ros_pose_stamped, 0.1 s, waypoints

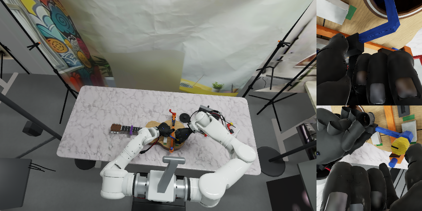R 367 -112 190, -1 1 -100, 50 -86 -1, 42, tips 9 -128 212, 25 -167 201, 12 -122 113, 25 -126 115, 25 -115 98. L 409 -39 120, -28 -41 -87, 86 -50 -3, 15, tips -8 154 187, 1 166 190, -9 130 109, -4 126 98, 9 126 85. Camera -80 13 1416, 50 3 -87, 7 -100 0
right_pose: {position: {x: 0.3669, y: -0.1119, z: 0.1898}, orientation: {x: -0.966, y: -0.260, z: 0.004, w: 0.004}}
right_gripper: {position: 0.0416}
right_thumb: {thumb_x: 0.0094, thumb_y: -0.1284, thumb_z: 0.2117}
right_index: {index_x: 0.0254, index_y: -0.1672, index_z: 0.2008}
right_middle: {middle_x: 0.0123, middle_y: -0.1218, middle_z: 0.1127}
right_ring: {ring_x: 0.0253, ring_y: -0.1258, ring_z: 0.1148}
right_little: {little_x: 0.0251, little_y: -0.1150, little_z: 0.0980}
left_pose: {position: {x: 0.4092, y: -0.0394, z: 0.1198}, orientation: {x: 0.835, y: 0.486, z: -0.231, w: 0.114}}
left_gripper: {position: 0.0152}
left_thumb: {thumb_x: -0.0082, thumb_y: 0.1538, thumb_z: 0.1868}
left_index: {index_x: 0.0011, index_y: 0.1656, index_z: 0.1901}
left_middle: {middle_x: -0.0086, middle_y: 0.1301, middle_z: 0.1089}
left_ring: {ring_x: -0.0040, ring_y: 0.1264, ring_z: 0.0975}
left_little: {little_x: 0.0086, little_y: 0.1257, little_z: 0.0851}

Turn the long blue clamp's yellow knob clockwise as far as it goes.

right_pose: {position: {x: 0.3672, y: -0.1113, z: 0.1845}, orientation: {x: -0.965, y: -0.260, z: 0.000, w: 0.005}}
right_gripper: {position: 0.0450}
right_thumb: {thumb_x: 0.0097, thumb_y: -0.1286, thumb_z: 0.2116}
right_index: {index_x: 0.0256, index_y: -0.1668, index_z: 0.2006}
left_pose: {position: {x: 0.4091, y: -0.0393, z: 0.1196}, orientation: {x: 0.835, y: 0.486, z: -0.231, w: 0.114}}
left_gripper: {position: 0.0000}
left_thumb: {thumb_x: -0.0097, thumb_y: 0.1545, thumb_z: 0.1868}
left_index: {index_x: 0.0006, index_y: 0.1667, index_z: 0.1907}
left_ring: {ring_x: -0.0039, ring_y: 0.1264, ring_z: 0.0976}
